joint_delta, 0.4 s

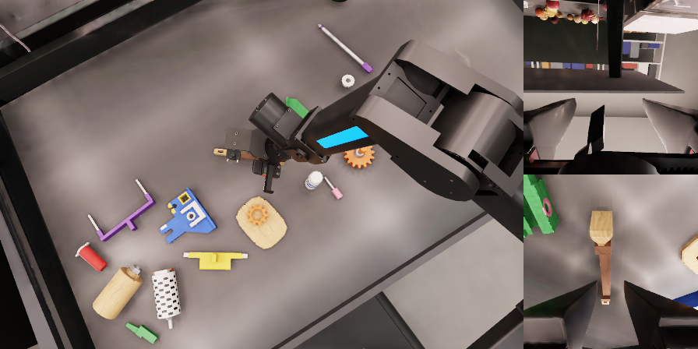R joints 17 167 92 7 -12 -27, 453 -73 46, 28 30 -91, -73 69 0, 29. L joints 1 3 0 -2 0 -2, 246 258 457, 99 4 -12, -4 100 -4, 84. Camera 298 22 767, 16 -11 -98, -58 -81 -1

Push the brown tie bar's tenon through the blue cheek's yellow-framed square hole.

R503556570486508505499
